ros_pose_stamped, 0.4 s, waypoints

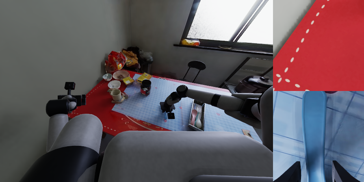R 425 -174 23, 0 -1 -100, -2 100 -1, 26. L 410 468 200, 70 33 -63, 25 -94 -22, 89. Base. Camera 61 59 627, 71 1 -71, 1 -100 0
right_pose: {position: {x: 0.4251, y: -0.1743, z: 0.0234}, orientation: {x: -0.008, y: 1.000, z: -0.004, w: 0.002}}
right_gripper: {position: 0.0262}
left_pose: {position: {x: 0.4101, y: 0.4676, z: 0.2000}, orientation: {x: -0.901, y: -0.069, z: -0.401, w: 0.152}}
left_gripper: {position: 0.0893}
base: {forward: 0.0000, left: 0.0000, turn_left: 0.000}

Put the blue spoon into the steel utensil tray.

right_pose: {position: {x: 0.4260, y: -0.1741, z: 0.0162}, orientation: {x: -0.007, y: 1.000, z: -0.004, w: 0.003}}
right_gripper: {position: 0.0000}
left_pose: {position: {x: 0.4103, y: 0.4676, z: 0.2001}, orientation: {x: -0.901, y: -0.069, z: -0.401, w: 0.152}}
